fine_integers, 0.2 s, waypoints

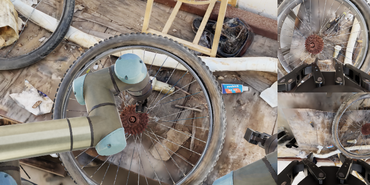R 374 -373 447, 50 -4 -86, 1 100 -3, 87. L 458 5 247, 26 -6 -96, 93 28 23, 52. Camera 3 -158 1218, 43 18 -89, 38 -92 0
37364,-37259,44721,70,26131,-486,8740,45806,472,24700,17479,23076,1636,5188

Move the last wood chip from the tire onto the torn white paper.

37363,-37259,44725,70,26130,-486,8746,42781,13650,23657,19278,22499,1310,1210
